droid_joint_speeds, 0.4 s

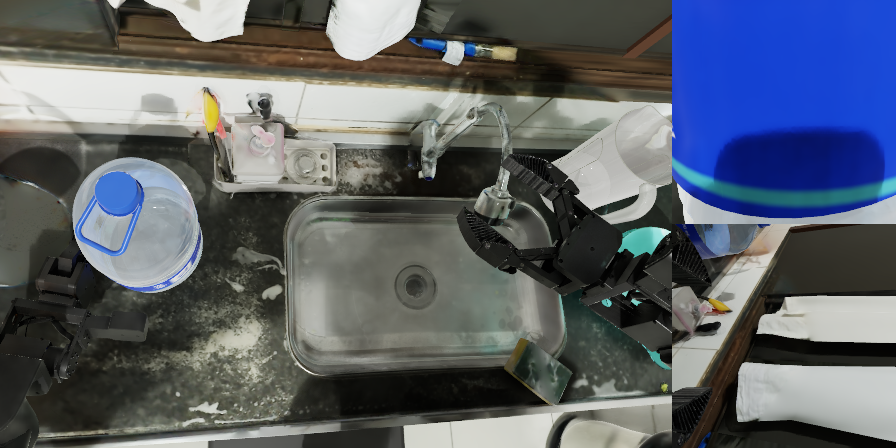R joints -9 -49 5 -140 -60 40 1, 473 -80 373, 69 70 -19, 72 -69 3, 87. L joints 5 51 -11 -79 -44 -12 8, 524 426 67, 93 -19 -31, -30 7 -95, 13. Camera 297 203 865, 25 -20 -95, -5 -98 19

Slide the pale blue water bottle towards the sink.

[-0.28, 0.19, 0.33, -0.08, 0.00, 0.23, -0.23, 0.17, 0.02, -0.02, -0.03, -0.10, -0.05, 0.02, -0.01, 0.88]
